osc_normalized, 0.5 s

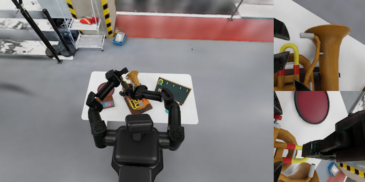R 566 167 122, 62 43 -66, 66 -74 14, 96. L 645 180 143, 33 -24 -91, -86 -48 -19, 28. Camera -147 -10 1415, 47 3 -88, 5 -100 -1

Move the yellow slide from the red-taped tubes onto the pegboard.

[0.039, -0.052, -0.012, 0.002, 0.004, -0.004, -0.99, 0.000, 0.000, 0.000, 0.000, 0.000, 0.000, 0.44]
